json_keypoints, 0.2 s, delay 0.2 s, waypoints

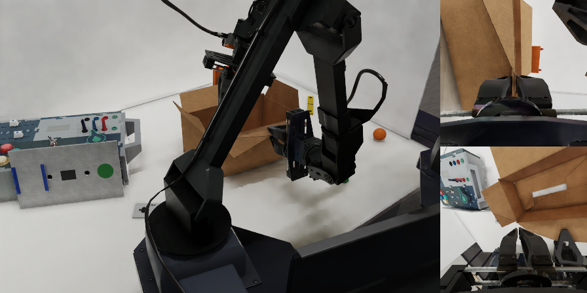R 284 115 192, 5 35 -93, -21 -91 -36, 0. L 241 16 125, 98 7 -16, 16 1 99, 2. Camera -395 415 586, 76 -33 -56, -39 -92 0
{"right": {"points": [278.6, 72.3, 303.7, 286.5, 123.8, 195.2, 282.3, 105.6, 188.1]}, "left": {"points": [122.6, 6.7, 144.2, 242.5, 15.7, 136.0, 238.9, 15.6, 113.8]}}

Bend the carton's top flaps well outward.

{"right": {"points": [276.9, 74.9, 307.6, 285.3, 126.9, 199.4, 281.3, 108.7, 192.1]}, "left": {"points": [122.2, 6.6, 144.4, 241.9, 15.4, 134.9, 238.6, 15.3, 115.1]}}
